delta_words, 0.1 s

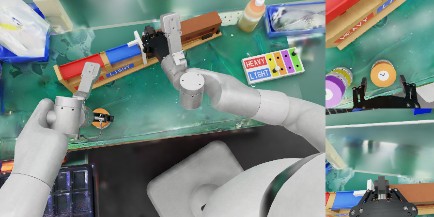R -37 777 409, -42 38 82, 91 14 40, 14. L -206 880 178, 3 98 20, 99 0 -14, 71. Camera 948, 0 97 22, 100 0 0

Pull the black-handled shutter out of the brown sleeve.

R right 5 up 42 away 4 tipaway 0 close 14 L right 0 tipaway 0
